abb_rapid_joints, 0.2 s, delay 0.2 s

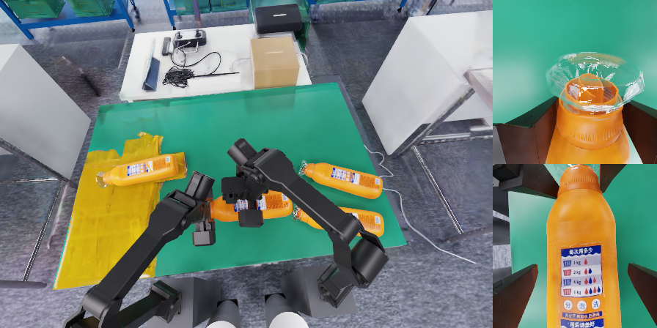R joints 38 97 92 -72 -16 -49, 250 4 174, -1 35 -94, 100 -1 -2, 86. L joints -31 74 59 -54 -1 -120, 247 103 127, 32 -18 -93, 95 1 32, 49. Camera 13 -8 834, 48 -2 -87, -8 -100 -2
T_ROB_R: MoveAbsJ [38.0,97.2,91.9,-72.2,-16.5,-49.5], vmax, fine, tool0;
T_ROB_R: g_MoveTo 86.0;
T_ROB_L: MoveAbsJ [-30.9,73.9,58.8,-53.6,-0.7,-119.8], vmax, fine, tool0;
T_ROB_L: g_MoveTo 49.0;

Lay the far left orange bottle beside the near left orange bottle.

T_ROB_R: MoveAbsJ [21.0,84.4,82.3,-79.3,-18.9,-62.1], vmax, fine, tool0;
T_ROB_R: g_MoveTo 85.4;
T_ROB_L: MoveAbsJ [-14.5,72.0,57.6,-55.0,4.2,-105.4], vmax, fine, tool0;
T_ROB_L: g_MoveTo 35.3;
